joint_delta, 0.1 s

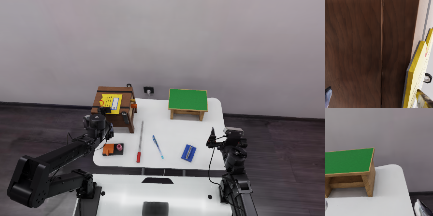R joints 7 3 3 -10 4 9, 242 -289 217, 98 4 -19, 1 -99 -13, 88. L joints -16 63 20 15 -14 -98, 330 245 181, 87 -2 -50, 50 0 87, 88. Camera -185 -49 1007, 57 4 -82, 3 -100 -2

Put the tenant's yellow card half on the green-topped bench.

L482434466434485486499
